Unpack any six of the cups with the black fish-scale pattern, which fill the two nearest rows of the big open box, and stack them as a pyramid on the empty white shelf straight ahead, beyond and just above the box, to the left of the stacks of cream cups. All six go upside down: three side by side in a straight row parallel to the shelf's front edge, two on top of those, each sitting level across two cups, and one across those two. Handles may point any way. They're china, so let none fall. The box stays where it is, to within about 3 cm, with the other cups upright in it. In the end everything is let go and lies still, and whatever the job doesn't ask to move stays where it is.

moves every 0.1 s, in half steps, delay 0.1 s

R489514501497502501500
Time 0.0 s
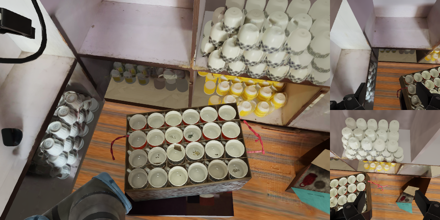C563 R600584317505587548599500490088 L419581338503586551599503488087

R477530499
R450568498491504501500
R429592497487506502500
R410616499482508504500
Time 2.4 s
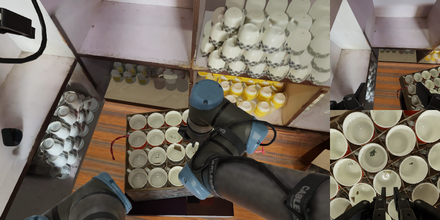C563 R516695314500600494593498462017 L419581338503586551599503488087

R497502501
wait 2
R498500499
hold
R496510499
R497518497499500502500
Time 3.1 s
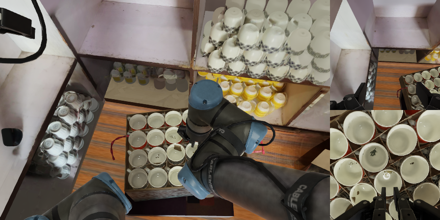C563 R515695314499600494593498462017 L419581338503586551599503488087

R496552494
R498578493
R498588493
R500576494
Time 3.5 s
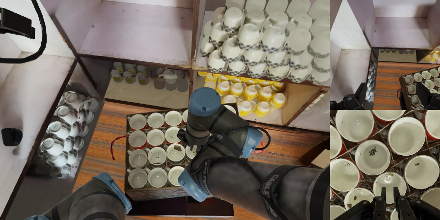C563 R514705314499600494593499462017 L419581338503586551599503488087

R499550496
R501530496
R499508497500500500540
R501502498500500500540
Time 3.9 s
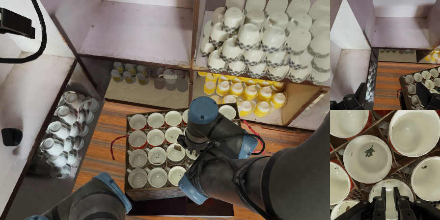C563 R514713313499600494593499462017 L419581338503586551599503488087

R500500500500500500540
R500500500500500500540
R500500500500500500540
R500500500500500500540
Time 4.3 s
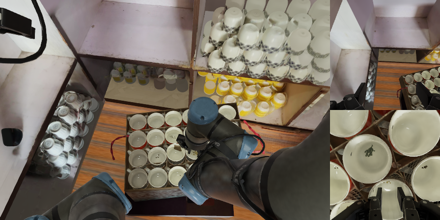C563 R514714313499600494593499462031 L419581338503586551599503488087

R500478500500500500540 L515512507496496494491
R501454503500500500540 L527522513489494488491
R500408506502500501540 L562552529477486473492
R501380511502500501540 L585570542469482462500
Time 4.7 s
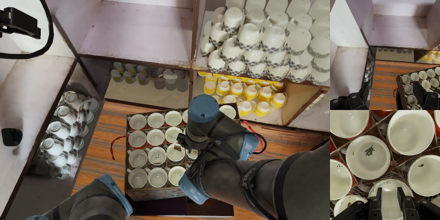C563 R515709313499600493593498462031 L422584339507588547600498491079

R497382520506512508540 L609588552461476453500
R494406530510524514540 L611588553459476452500
R486426554518554534540 L615590554459474452500
R481426574524572546540 L615590554459474452500
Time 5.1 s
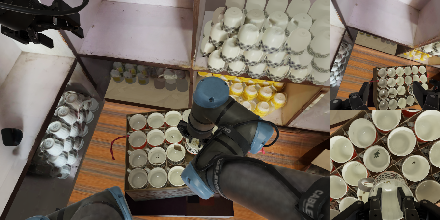C563 R514690317492600498588506453031 L441599348526592528595470508079

R480426590521588562540 L614590556460474450500
R479424592517588569540 L614590556460474450500
R479422594508586577540 L614590556460474450500
R479424592502582581540 L615592554457474452500
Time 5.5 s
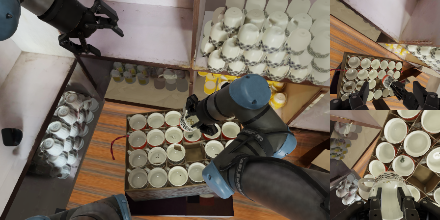C563 R510676333461589523544540420031 L461615358551585512579448533079

R479422594494574587540 L614592556457476452500
R479424592490568592540 L614592556457476452500
R479422594484560598540 L597576545465480459500
R479422592480554601540 L576560536473482468500
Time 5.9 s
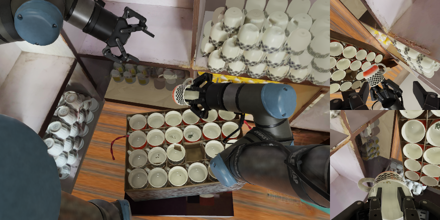C563 R506662349435560545479543412031 L482631368573568502554440559079

R482422591476542602540 L542532519485490482500
R483426587474532601540 L520518509492496491500
R488444566480518578540 L504504499
R491462545485512556540
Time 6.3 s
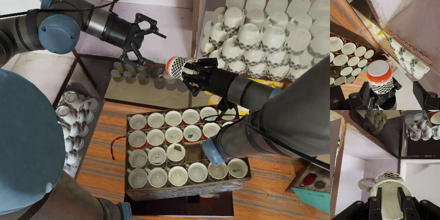C563 R503649364423526558443509419031 L489637371580559500544440567079

R495482520494504523540
R499494510498502512540
R500500500500500500540
R502500501500500500540
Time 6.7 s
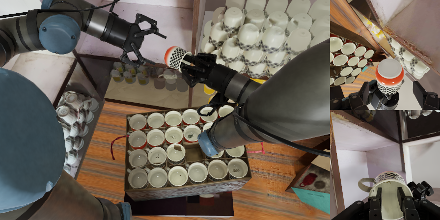C563 R501645369421511560439490421031 L489637371581559500544440567079

R499500502500500500540
R499498502502500501540
R500498500500500500540
R500502500500500500540
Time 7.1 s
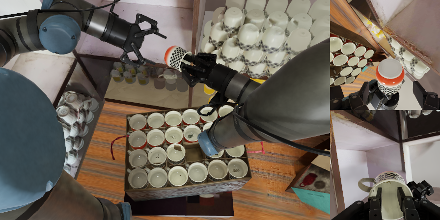C563 R502644370421510560439490421031 L489637371581559500544440567079

R500502500500500500540 L517512499
R500498500500500500540 L534526499
R500500500500500500540 L562544498
R500500500500500500540 L573552497
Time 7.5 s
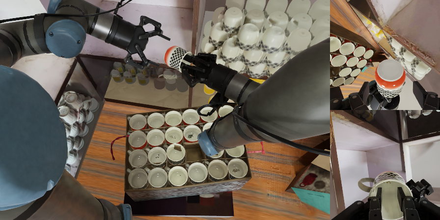C563 R502645370421511560439490421031 L493640371581559500544440567079

R500498500502500501540 L563544496
R500502500500500500540 L541530497
R500502500500500500540 L515512499500500500460
R500502500498500499540 L506504500500500500460
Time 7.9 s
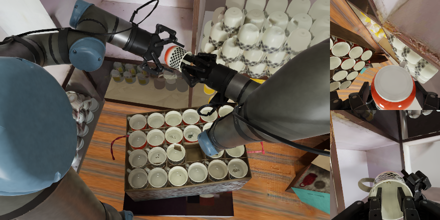C563 R502644370421510560439490421031 L503647371581559500544440567079

R500500500500500500540 L498498499500500500460
R502498501500500500540 L497500501500500500460
R502498501500502500486 L497500501500500500460
R503498499500502500486 L497498501500500500460
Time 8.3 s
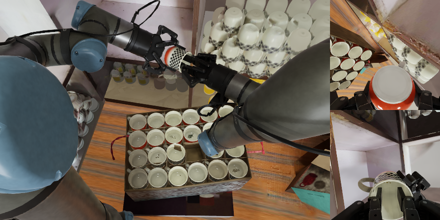C563 R501645369421511560439490421031 L503647371581559500544440567068

R516496491500502500486
R530494481
R544490471 L497498503
R546490465502500501494
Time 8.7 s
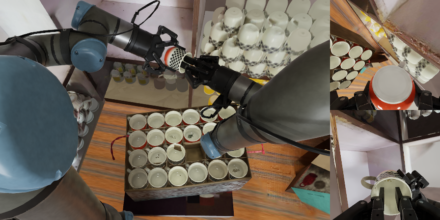C563 R504645368421511561438490422023 L503648371581559500544440567068

R531492477
R514496490
R500500500 L500500500
hold
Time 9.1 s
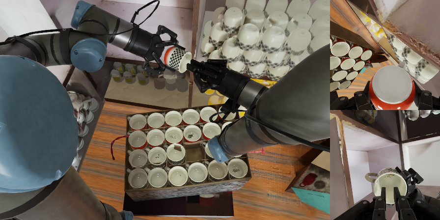C563 R510644364421510561438490422017 L503647371581559500544440567068

hold
hold
hold
R503510486504498489500 L484508509504500508490
R503522472508494477500 L470512519509498516490
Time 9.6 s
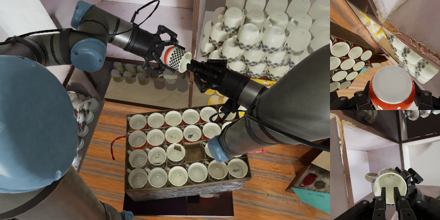C563 R510644363421510561438490422017 L503648371581559500544440567068

R508548433519484450500 L431526548524496536490
R512564409528474429500 L405536567532494549490
R516580383535462415500 L381548584538494562490
R517582381537456415500 L377546587539494564490
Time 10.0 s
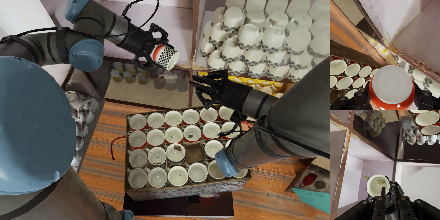C563 R511653351421530554449519416017 L490653379565575512556442560068

R516584379536446419500 L374546590541494567490
R516586379533442421500 L375548588541494567490
R518584379530434424500 L376552587541494565490
R518586377529430427500 L376552585541496565490
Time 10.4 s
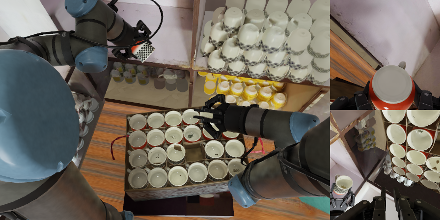C563 R514669329429559538498553415017 L467661396529589536575456549068

R520584380526422435500 L376550585541496565490
R518586377521420438500 L376548585541494567490
R518578386516420446500 L376548585541494567490
R515574393512424451500 L377550583539494566490
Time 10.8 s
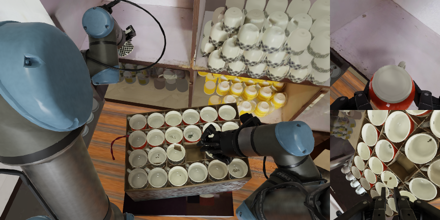C563 R518685307445581518558553438017 L444669411491580559588478543068

R512550428507444468500 L398540571533496553490
R507532454505464480500 L419532557526496543490
R503510484502488494500 L456518529516498522490
R501504492 L478512514507498511490
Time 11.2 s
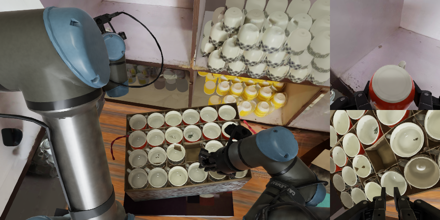C563 R520694295457590505583542463017 L427675423467560573590498543068

L497504501
L499506502
hold
hold
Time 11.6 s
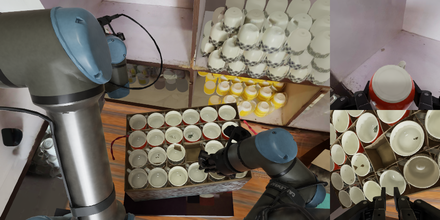C563 R520694294458590505584541464017 L425676424465558573590500543068

hold
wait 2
R498502499498500489500 L492500518
R494502500493500478500 L483500537
R483500501488498456500 L464502576499500502490
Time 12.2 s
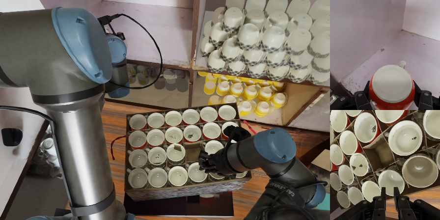C563 R520694294461592504585538463017 L425676426465558573590500543068

R477502500484500442500 L452502598499500504490
R475526498487498445500 L453508594
R482554496489500458500 L466514569
R493582496494500479500 L482518534
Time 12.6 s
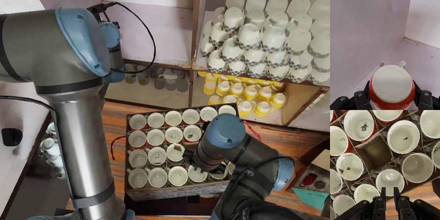C563 R516697294492600496592506462017 L418677441464558573590501543068

R495586496497500490500 L490516516
R499572496 L497512501
R499554496 L497508501
R499524497500500500540
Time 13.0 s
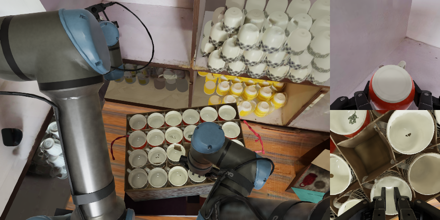C563 R515710293498600494593499462017 L416679445464558573590501543068

R501510498500500500540
R500498500500500500540
R500500500500500500540
R500500500500500500540
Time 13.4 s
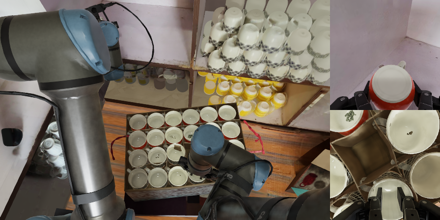C563 R516712293499600494593499462031 L416680445464558573590502543068

R499500502500500500540
R500500500500500500540
R500500500500500500540 L500502500
R500500500500500500540 L500504500
R500500500500500500540 L500504500
R500500500500500500540 L500504500
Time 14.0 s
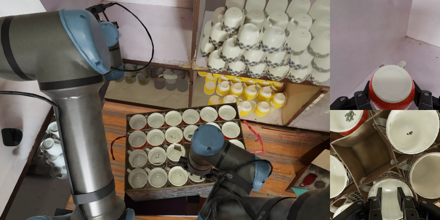C563 R516712293499600494593499462031 L416680445464558573590502543068

R500500500500500500540
R500500500500500500540 L500504500
R500500500500500500540 L500504500
R500500500500500500540 L500506500
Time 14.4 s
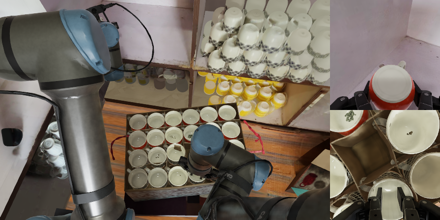C563 R516712293499600494593499462031 L416680445464558573590501543068

R500500500500500500540 L500500500
R500500500500500500540
R500500500500500500540 L501498498
R500500500500500500540 L500496500
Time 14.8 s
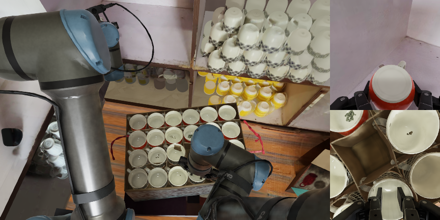C563 R516712293499600494593499462031 L416680445464558573590501543068

R500500500500500500540 L500494500
R500500500500500500540 L500494500
R500500500500500500540 L500496500
R500500500500500500540 L500496500
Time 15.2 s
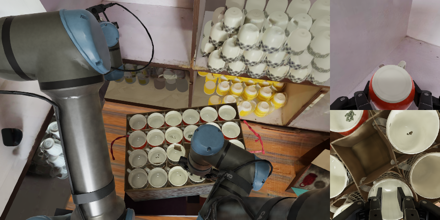C563 R516712293499600494593499462031 L416680445464558573590502543068

R499478502500500500540 L500492500502500501514
R501454503500500500540 L500492500502500501512
R500408506500500500540 L501490496500500500511
R501382509500500500540 L504494493500500500508
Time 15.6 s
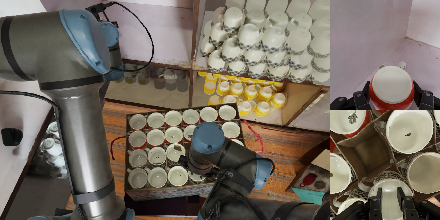C563 R516707293499600494593499462031 L416679445464557574590501543075

R496384524506512508540 L515476467
R494408536510524514540 L528462444
R488430572519554532540 L546444421496500494500
R482430597523574546540 L554440415493500489500
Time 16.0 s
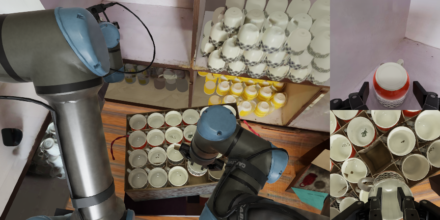C563 R515689298493600498588506453031 L419675438464558573590501543079

R478430621521590562540 L575444409481502468500
R476428621515588568540 L588448408472504452500
R477428623506586576540 L604448404462506437500
R477428623501582578540 L607448401459506435500
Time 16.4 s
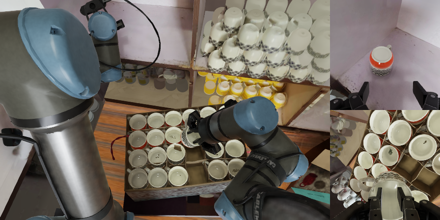C563 R511677316465592520552536422031 L430666425475570567590491543079

R479428624492576586540 L613448399457506433500
R477426625489570589540 L613448399457506433500
R479426624482562597540 L613444399458506431500
R477426623479554599540 L612444401458506431500
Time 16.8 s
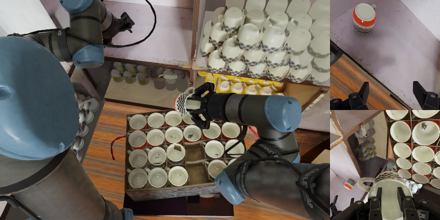C563 R506662342435562545479542412031 L453656404516589543581463546079

R480428620476542602540 L612442401458506431500
R479430618474534601540 L612442401457506433500
R485444594478522583540 L610442400457506433500
R489460570481514563540 L609442402457506433500
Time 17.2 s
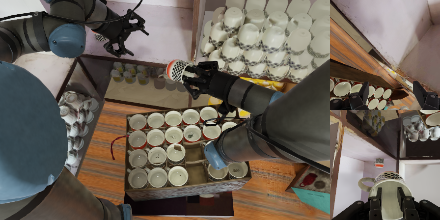C563 R503648363422523558441502420031 L473646386555581518563445556079

R495482534490506530540 L588452420466504444500
R497494514495502513540 L570462437472504457500
R500502500500500500540 L535482465486502478500
R500502500500500500540 L517492482493500489500
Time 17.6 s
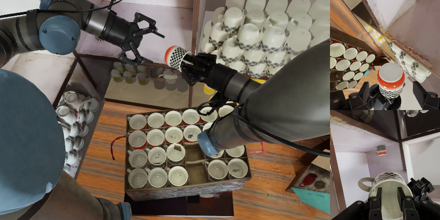C563 R502644370421511561439484423031 L488638372579561501545440566079

R500502500500500500540
R500500500500500500540
R500500500500500500540
R500502500500500500540
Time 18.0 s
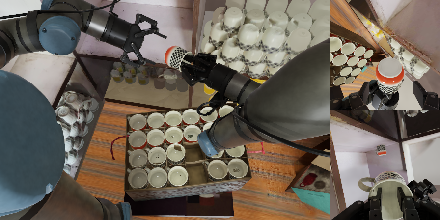C563 R502644370421511561439484423031 L489637371581559501543440567079

R500500500500500500540
R500500500500500500540
R500500500500500500540
R500500500500500500540
R500500500500500500540
R500500500500500500540 L519512500
R500500500500500500540 L536526500
R500500500500500500540 L564544498
R500500500500500500540 L575554498
R500500500500500500540 L564546498
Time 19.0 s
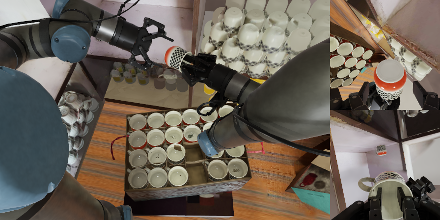C563 R502645370421511561439484423031 L496642371581559501543440567079

R500500500500500500540 L543534498
R500500500500500500540 L517514499498502499460
R500500500500500500540 L507508498498502499460
R500500500500500500540 L500500500498502499460
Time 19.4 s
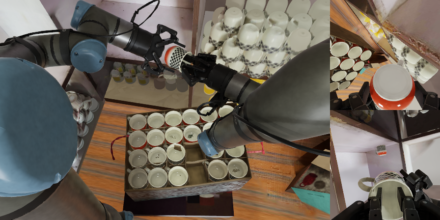C563 R502645370421511561439484423031 L503647371581559500543440567073

R500500500500500500540 L500502500500500500460
R501500498500500500486 L500502500499500502460
R503500499500500500486 L500502500499500502460
R515496488500500500486
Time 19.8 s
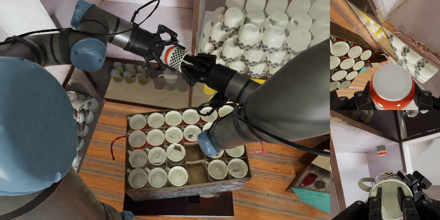C563 R502645370421511561439484423031 L503647371581559500544440567068

R529494478
R543492468
R546494465500500500495
R531494477
